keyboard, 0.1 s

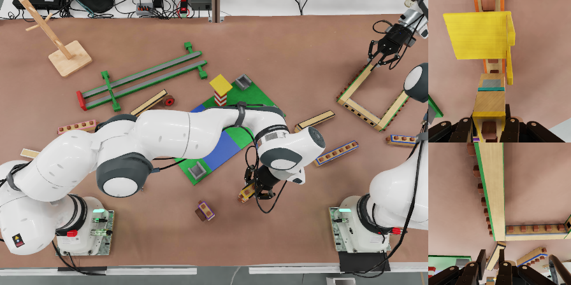R 654 911 687, -48 70 -52, 73 -1 -69, 22. L 118 943 162, -42 86 -28, 56 0 -83, 32. Camera 1036, -1 94 35, 100 1 0

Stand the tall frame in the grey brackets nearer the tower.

L> f2 s1 x32
